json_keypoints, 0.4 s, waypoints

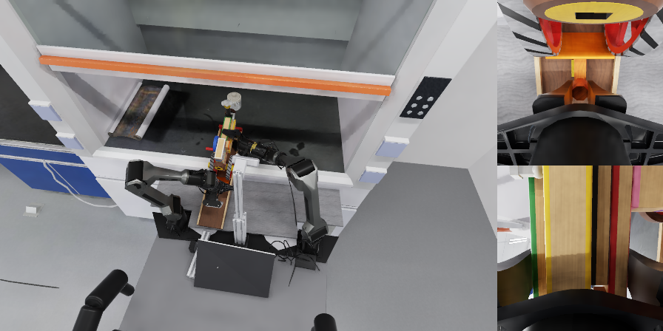R 345 142 162, 27 96 7, 24 0 -97, 79. L 138 143 31, 36 1 -93, 3 -100 0, 19. Camera -461 -101 1108, 57 10 -82, 17 -98 1
{"right": {"points": [312.1, 26.5, 154.0, 333.2, 141.6, 210.3, 356.6, 141.7, 114.0]}, "left": {"points": [93.8, 140.9, 142.8, 138.2, 123.2, 31.0, 136.9, 162.2, 31.1]}}

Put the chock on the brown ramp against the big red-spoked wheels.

{"right": {"points": [308.4, 25.7, 159.5, 330.9, 138.8, 213.1, 351.6, 141.9, 131.5]}, "left": {"points": [93.8, 141.3, 141.5, 135.9, 131.5, 28.9, 134.9, 155.5, 29.0]}}
